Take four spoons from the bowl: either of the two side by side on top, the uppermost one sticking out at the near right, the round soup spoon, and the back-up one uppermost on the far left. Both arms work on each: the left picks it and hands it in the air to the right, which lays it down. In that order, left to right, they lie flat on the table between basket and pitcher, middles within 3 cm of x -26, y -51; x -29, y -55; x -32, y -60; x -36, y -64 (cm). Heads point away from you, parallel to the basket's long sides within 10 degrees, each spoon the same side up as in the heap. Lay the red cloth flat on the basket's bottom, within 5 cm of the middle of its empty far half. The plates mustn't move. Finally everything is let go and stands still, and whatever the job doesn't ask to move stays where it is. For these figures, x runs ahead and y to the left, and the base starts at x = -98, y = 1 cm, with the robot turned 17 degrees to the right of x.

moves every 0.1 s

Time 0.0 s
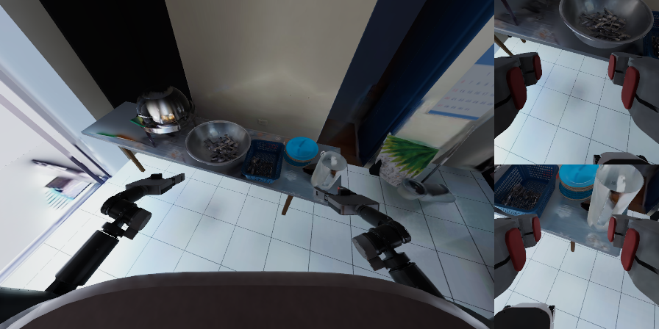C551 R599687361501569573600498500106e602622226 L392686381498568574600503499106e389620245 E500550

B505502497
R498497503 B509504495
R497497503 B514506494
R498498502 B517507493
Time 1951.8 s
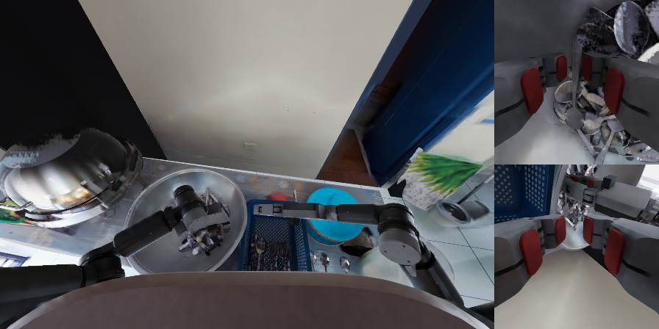C550 R508657321427562530432429480032e606621241 L465712319516599506403517484029e410612266 E500550

hold
hold
R500500500500500500506
hold
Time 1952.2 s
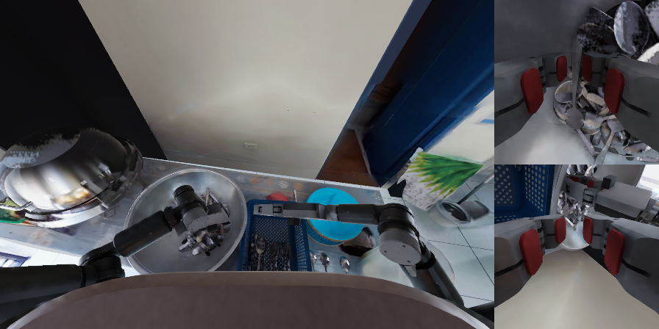C550 R508657321427562530432429480028e606621241 L465712319516599506403517484029e410612266 E500550

hold
R500500500500500500505
hold
hold
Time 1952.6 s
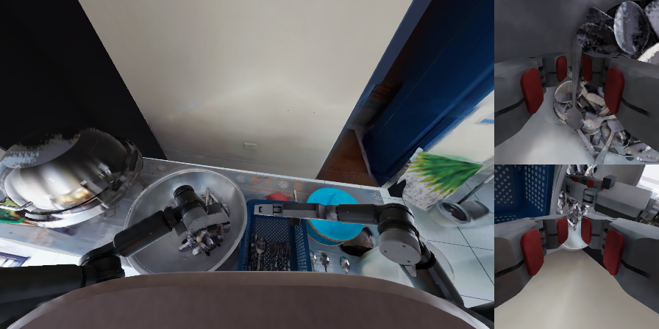C550 R508657321427562530432429480026e606621241 L465712319516599506403517484029e410612266 E500550

hold
hold
hold
hold
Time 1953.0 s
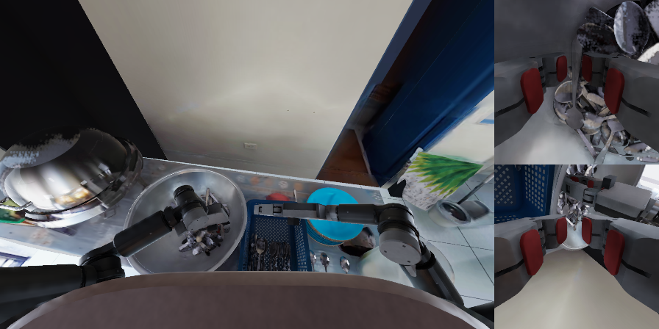C550 R508657321427562530432429480030e606621241 L465712319516599506403517484029e410612266 E500550

R500500500500500500505
hold
hold
L500501500
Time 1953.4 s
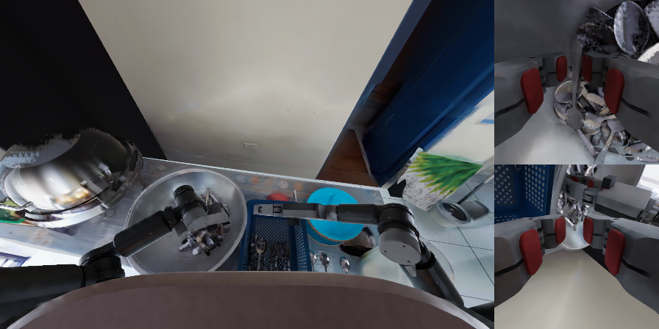C550 R508657321427562530432429480030e606621241 L465712319516599506403517484029e410612266 E500550

hold
hold
R500500500500500500506
hold
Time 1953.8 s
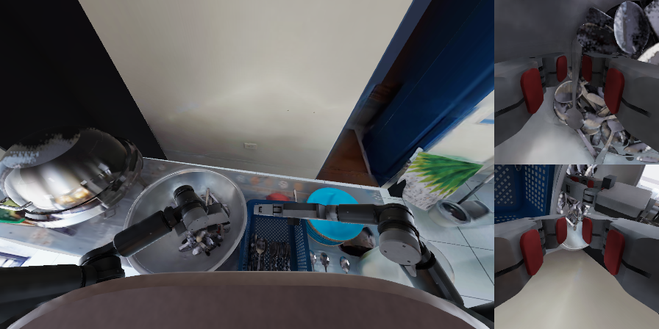C550 R508657321427562530432429480029e606621241 L465712319516599506403516484029e410612266 E500550

hold
R500500500500500500506
hold
hold
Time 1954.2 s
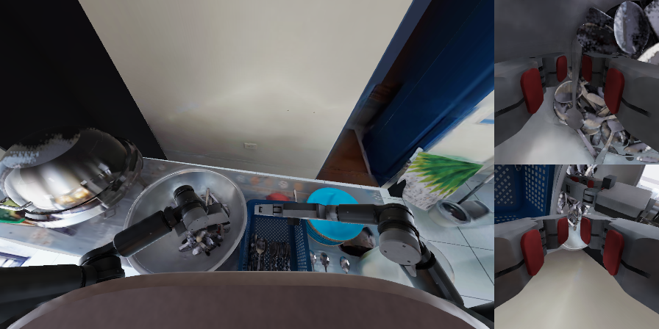C550 R508657321427562530432429480028e606621241 L465712319516599506403516484029e410612266 E500550

R500500500500500500506
hold
hold
R500500500500500500505
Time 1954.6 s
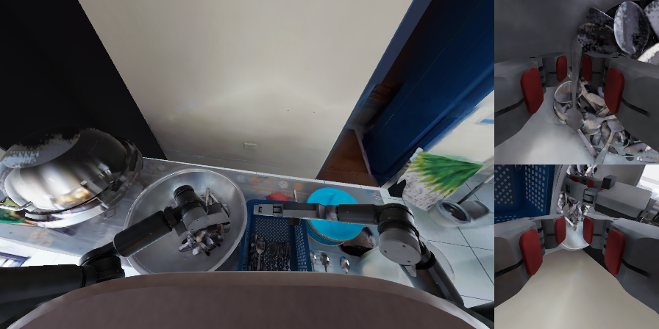C550 R508657321427562530432429480032e606621241 L465712319516599506403516484029e410612266 E500550

hold
hold
hold
R500500500500500500505
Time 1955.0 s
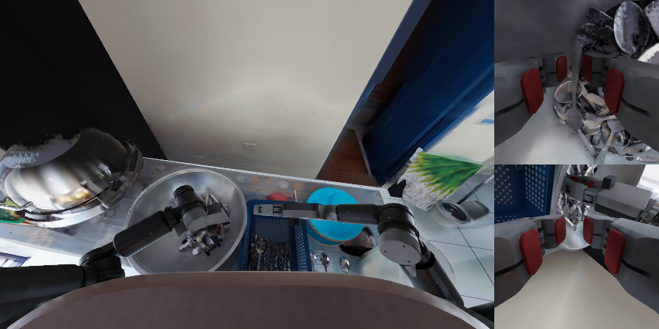C550 R508657321427562530432429480032e606621241 L465712319516599506403516484029e410612266 E500550

hold
hold
R500501500500500500506
hold
